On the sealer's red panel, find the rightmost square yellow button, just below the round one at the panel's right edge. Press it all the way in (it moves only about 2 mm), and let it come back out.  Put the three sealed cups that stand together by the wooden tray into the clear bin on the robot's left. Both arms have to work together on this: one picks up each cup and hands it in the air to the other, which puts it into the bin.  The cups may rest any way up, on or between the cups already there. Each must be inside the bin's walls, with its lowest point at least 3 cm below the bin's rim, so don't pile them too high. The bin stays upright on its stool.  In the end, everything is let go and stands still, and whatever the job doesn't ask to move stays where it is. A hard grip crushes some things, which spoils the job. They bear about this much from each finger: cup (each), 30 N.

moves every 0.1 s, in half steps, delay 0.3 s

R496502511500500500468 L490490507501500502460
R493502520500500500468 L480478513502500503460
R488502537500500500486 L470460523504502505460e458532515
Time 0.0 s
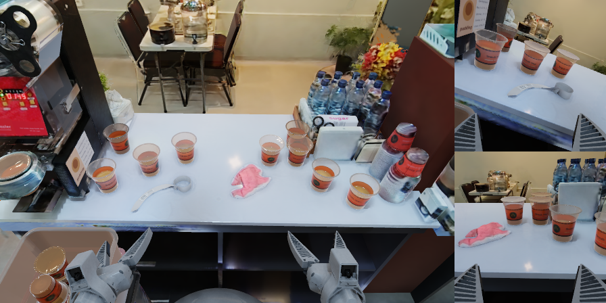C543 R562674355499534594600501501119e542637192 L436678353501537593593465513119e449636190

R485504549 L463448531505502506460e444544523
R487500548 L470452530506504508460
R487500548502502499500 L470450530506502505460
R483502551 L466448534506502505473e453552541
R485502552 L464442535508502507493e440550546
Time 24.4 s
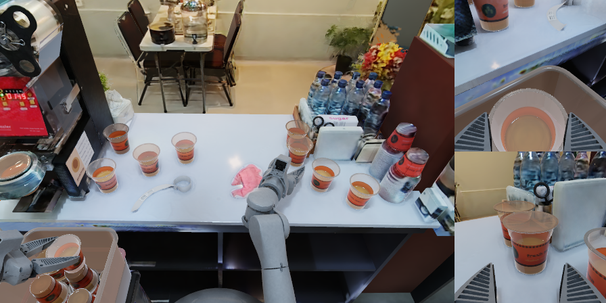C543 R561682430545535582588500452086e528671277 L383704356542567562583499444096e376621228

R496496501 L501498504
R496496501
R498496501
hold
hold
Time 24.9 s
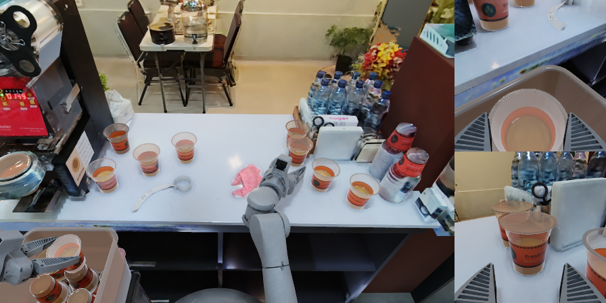C543 R562682430545535582587500452086e528671278 L383704356542566562583499444096e376621228

hold
hold
R503504508 L500502500
R507508515 L500504500
R519514531 L499508498
R529518544 L499512498
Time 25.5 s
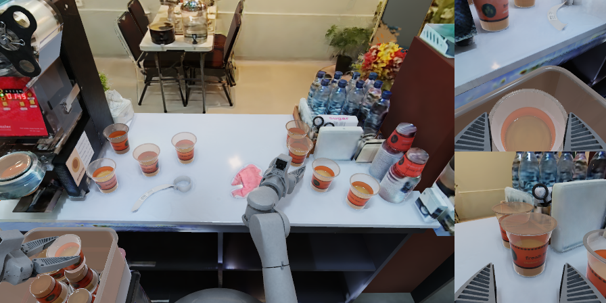C543 R562681430545534582588500452086e529671279 L383704356542566562583500444096e376621228

R531518550 L497514500
R528518546 L496514498
R521512534 L496512498
R518510529 L497510500
R517510525 L497508500
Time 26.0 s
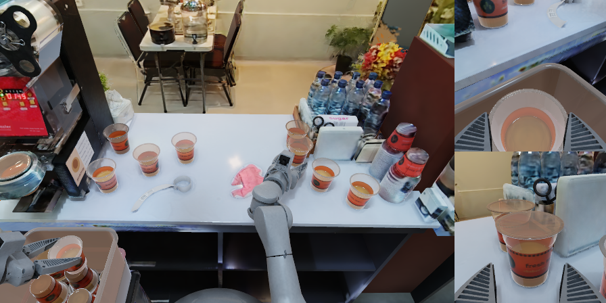C543 R566685439545535582588500452086e531670285 L383707356543566562583499444096e376622228

R514508522 L496508498
R513506517 L496508498
R511506514e515500513 L496506498
R510506510e516502511 L497504500
R510502510 L499504498
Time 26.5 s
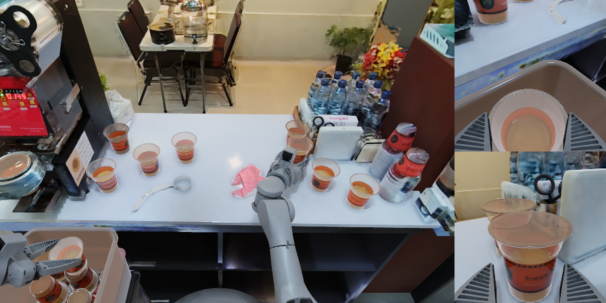C543 R569688445545534582588500452086e533668291 L383708356542566562583499444096e376623229

R507504510 L499506498
R506504511 L498506497
R507506510 L499504498
R508504507 L499504498
R507502502500502500495 L499504498498500501517
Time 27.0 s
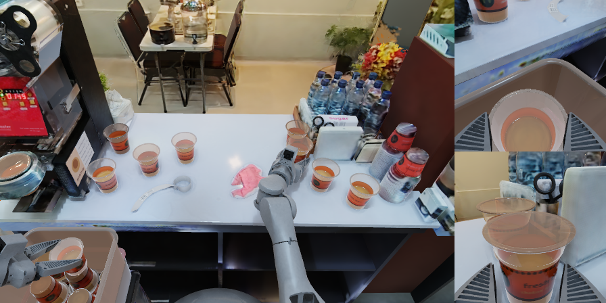C543 R571689448545534582588500452086e535668293 L383709356542566562583499444096e376623229

R506502501500500500495 L497502500498500501517
R504502499500500500493 L497502500498500501511
R504502499500500500493
R503504498500502500493
R503504498500502500493
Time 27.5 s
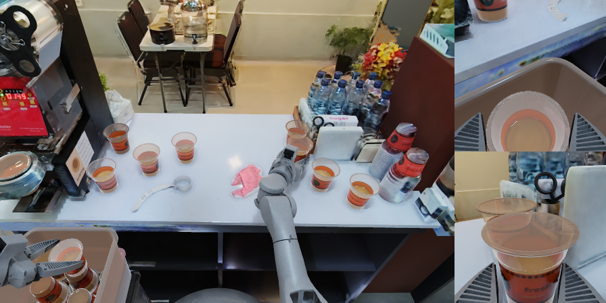C543 R572689449545534582588500452080e535668294 L383710356542566562583499444111e376623229

R502504499500500500493
R502502499500500500493
R502502499500500500493
R502502499500500500495
R502502499500500500495
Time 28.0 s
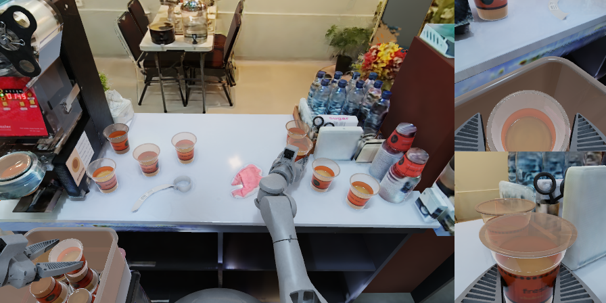C543 R572689449545534582588500452068e535668294 L383710356542567561583499444112e376623229

R502502499500500500507
hold
hold
hold
R493492490 L500486497
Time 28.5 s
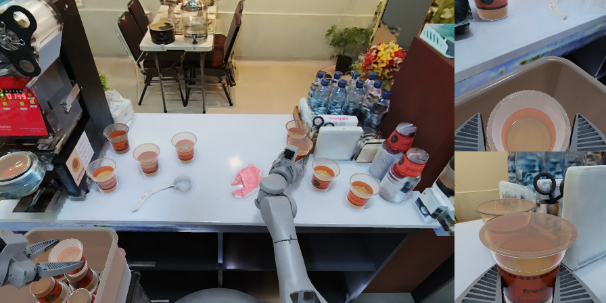C543 R572689449545534583588501452067e535668294 L383710356542567561583499444112e376623229

R484482482 L498474494
R458464469500496500500 L501454489
R440452458500492500500 L502436486
R434464457500486500500 L515444491499502496508
R432482461500482500500 L530458497498502497508
R438492465500482500500 L533462500499502498505
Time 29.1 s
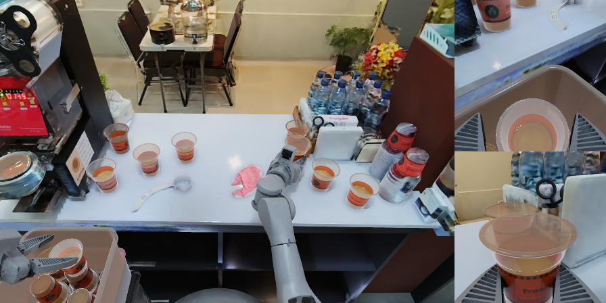C543 R567684445544534583588500453067e534669290 L381701356541567562583501444112e376620227

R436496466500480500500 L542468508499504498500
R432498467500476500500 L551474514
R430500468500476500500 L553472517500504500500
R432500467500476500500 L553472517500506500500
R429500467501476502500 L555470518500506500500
